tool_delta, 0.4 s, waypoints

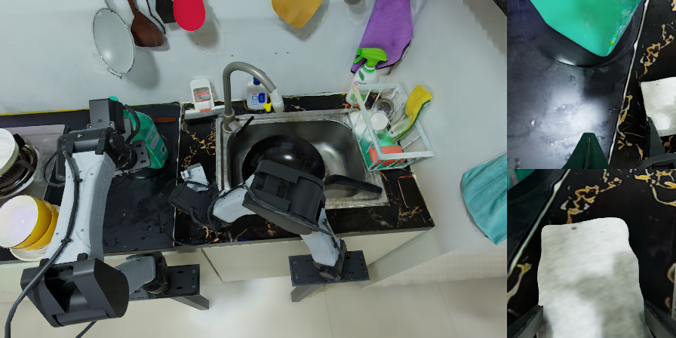R -177 826 397, -29 62 73, 92 -2 38, 60. L -311 650 381, -14 92 38, 95 1 32, 0. Camera 1021, -1 87 49, 100 1 0

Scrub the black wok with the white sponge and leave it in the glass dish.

R490506507496500500461 L506501492500508498500
